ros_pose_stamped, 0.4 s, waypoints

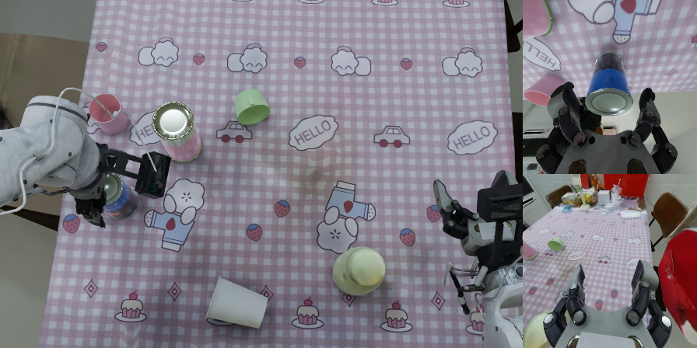R 437 -310 200, 95 16 -26, 17 -99 0, 88. L 429 263 82, -1 0 -100, -100 8 1, 105. Camera 225 -11 924, 28 1 -96, 4 -100 0
right_pose: {position: {x: 0.4373, y: -0.3102, z: 0.2004}, orientation: {x: -0.791, y: -0.067, z: -0.606, w: 0.053}}
right_gripper: {position: 0.0882}
left_pose: {position: {x: 0.4293, y: 0.2633, z: 0.0816}, orientation: {x: 0.677, y: -0.736, z: -0.001, w: 0.003}}
left_gripper: {position: 0.1046}

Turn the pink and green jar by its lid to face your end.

right_pose: {position: {x: 0.4373, y: -0.3101, z: 0.2004}, orientation: {x: -0.791, y: -0.067, z: -0.606, w: 0.052}}
right_gripper: {position: 0.0891}
left_pose: {position: {x: 0.4517, y: 0.2403, z: 0.1303}, orientation: {x: 0.709, y: -0.705, z: 0.000, w: 0.002}}
left_gripper: {position: 0.1058}
